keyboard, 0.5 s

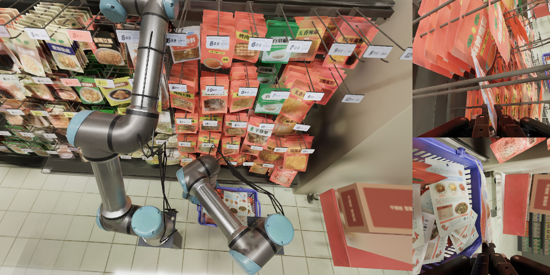R 161 1541 358, 89 41 -19, 40 -91 -8, 2. L -132 479 831, 41 86 31, -10 38 -92, 11. Camera 1941, 2 85 53, 100 -2 0

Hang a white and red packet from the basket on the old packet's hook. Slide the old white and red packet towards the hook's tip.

R> a2 r10 w1 x1 L> a1 r3 s21 k2 e1 x1
